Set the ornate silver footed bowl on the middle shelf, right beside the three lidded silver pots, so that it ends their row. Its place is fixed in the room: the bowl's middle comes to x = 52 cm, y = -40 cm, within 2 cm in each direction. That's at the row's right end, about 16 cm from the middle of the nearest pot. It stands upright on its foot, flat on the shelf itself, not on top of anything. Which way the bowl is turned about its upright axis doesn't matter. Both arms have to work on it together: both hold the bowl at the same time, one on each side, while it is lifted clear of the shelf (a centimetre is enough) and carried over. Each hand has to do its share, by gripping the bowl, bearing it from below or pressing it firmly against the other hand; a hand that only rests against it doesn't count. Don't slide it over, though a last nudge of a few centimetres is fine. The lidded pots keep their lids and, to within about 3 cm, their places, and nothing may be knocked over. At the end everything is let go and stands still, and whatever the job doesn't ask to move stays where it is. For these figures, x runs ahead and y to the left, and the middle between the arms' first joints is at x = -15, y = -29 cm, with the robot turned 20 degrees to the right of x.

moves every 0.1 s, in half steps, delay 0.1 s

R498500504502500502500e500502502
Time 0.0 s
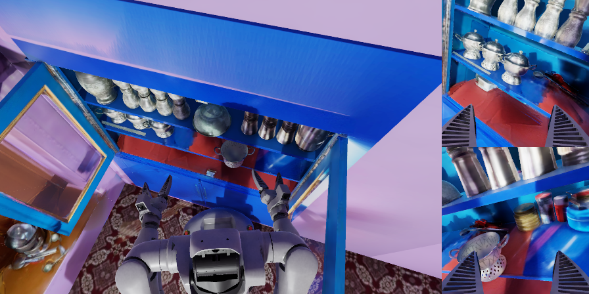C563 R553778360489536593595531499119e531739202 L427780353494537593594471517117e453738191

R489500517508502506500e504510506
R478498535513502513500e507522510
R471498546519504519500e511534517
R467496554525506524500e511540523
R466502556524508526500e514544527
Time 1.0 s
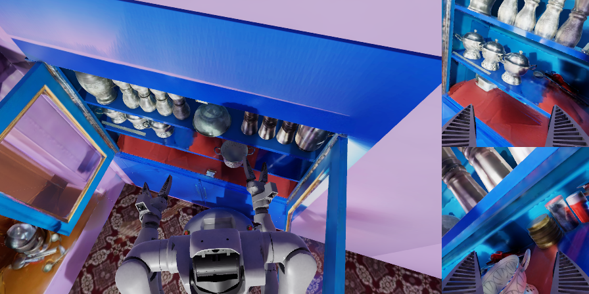C563 R541783380496502600577564502119e537755213 L427780353494537593594471517117e453738191

R501542520507514514500e516538535
R505538514505512510500e514530531
R505530510503510508500e510524525
R506518506502506504500e507514516
R504506502e504506506
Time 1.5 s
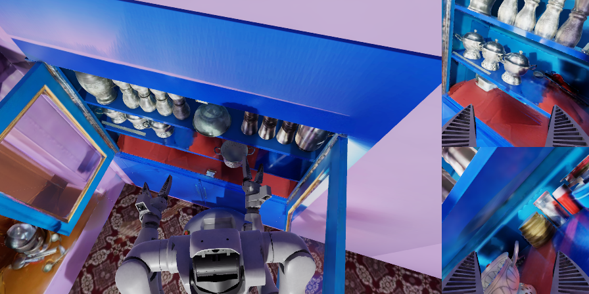C563 R541792383505498600571570498119e539762219 L427780353494537593594471517117e453738191

hold
hold
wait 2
R498500500502500502494 L520502505500502494500
R498500502502500504494 L541504511501504490500
R496498502500500504492 L561508516501504484488e466510500
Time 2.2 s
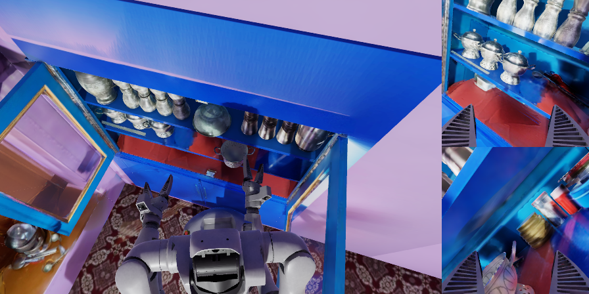C563 R542792383506497600570571498113e540762220 L431780354497536593593468516117e452739191

R496498500500500504494 L567510516501504482488e454514501
L567506518501506484494
R498502500500500504492 L565504520503506484489
R498502500502500506492 L567506522503506482489e471528516
R498500500502498506500 L563508522501506482495e465530518
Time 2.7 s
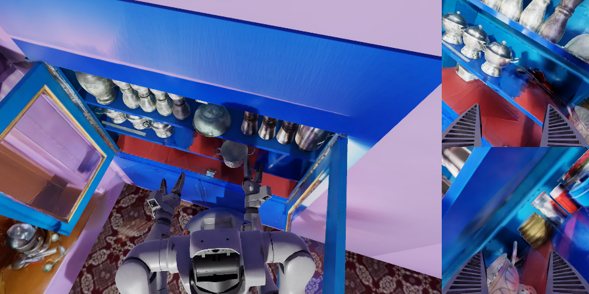C563 R541792383506497600568573498097e539762220 L448782358506536593587453512094e447743193

R498500500500500506489 L565504526503506484489
R498498502500500506489 L568506528503506482489
R498500502502500508500 L561508526501506484495
R498500502502500508490 L558506528501504484489e486538531
R496500502502500508489 L564508532501504482489e484540535
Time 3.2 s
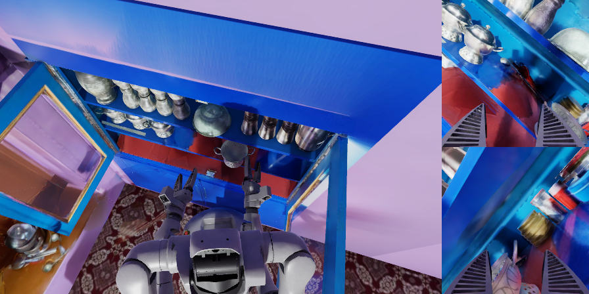C563 R541792383506497600564576498079e539762220 L464784364516533593580440508078e445751199

R498498502502500506496e508504500 L560506532503506484495
R500498502502500506500e510504501 L556504538503506482500
L558506542503506482500
R500500502500500504500 L560506542503506482500
L552506541503504482500e493540548
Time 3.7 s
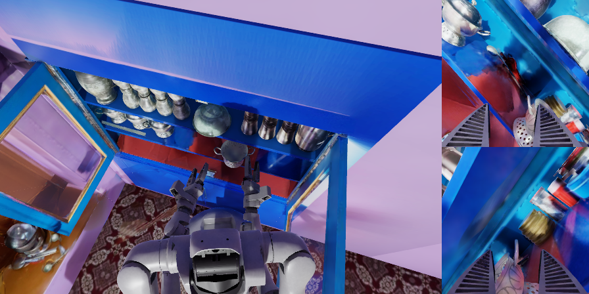C563 R540792383506497600561579499074e540763220 L479787373525528593570429503073e445761208

R502500502500500504500 L544506541501504484500e483538547
L530504538503504490500
R498498502502500504500 L526500534502504492500
L522502525500502492500
L517500521500502492500e486516525
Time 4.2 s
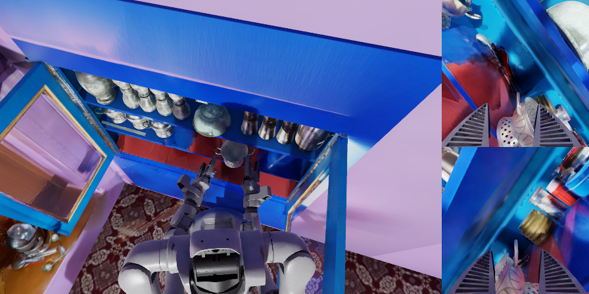C563 R540792384506497600560580499074e540763221 L487789381530525592563422500073e444767217

L513502517500502494500e477514523
R500500500500500504500 L507500516
L507500514502502496500
L505500514
L503500514500500496500
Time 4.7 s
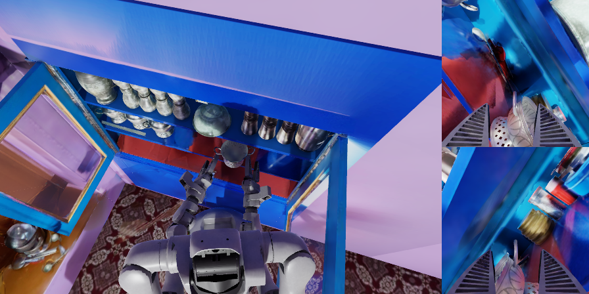C563 R540792384506497600559581499074e540763221 L490790384533523592560420499073e442770222

L505498514
L503500510e481506513
L502500504e479504509
hold
hold
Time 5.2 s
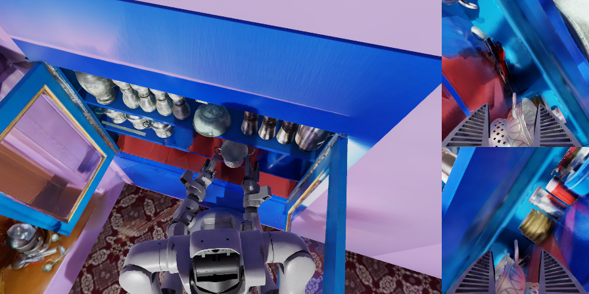C563 R540792384506497600558581499074e540763221 L491790386533523592559419499073e441771224

hold
hold
hold
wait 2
R501500512500500502477 L505502510500502498478
R505498522500502502477 L511504521500502498478
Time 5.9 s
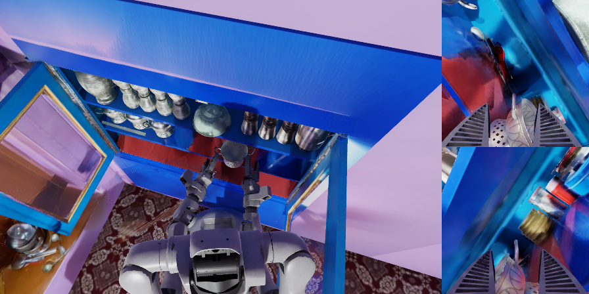C563 R540792384506497600558582499059e540764222 L491789387533522592558418499060e441772226

R508496537500502500482 L514508533502502500481
R509500545500502498492 L518510539500502500491
R511500545500502498492 L517506541500502502491
R509500543 L518506539500500502495e495516546
R508500535 L514508531e492512538
